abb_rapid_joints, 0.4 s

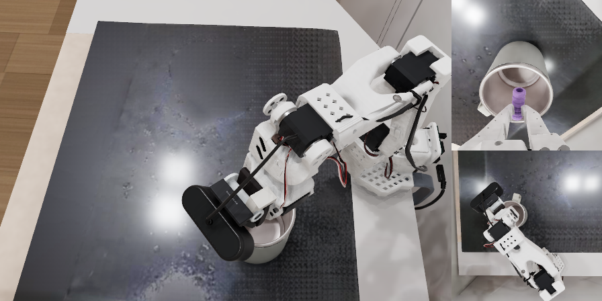R joints -39 -7 0 89 92, 152 128 121, 14 10 -99, -61 79 0, 7. Camera 175 272 558, 6 -45 -89, -100 -8 -3
MoveAbsJ [-38.5,-7.5,0.1,89.0,92.2], vmax, fine, tool0;
g_MoveTo 6.7;

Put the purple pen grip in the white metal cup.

MoveAbsJ [-38.1,-6.7,21.1,66.4,92.3], vmax, fine, tool0;
g_MoveTo 0.0;
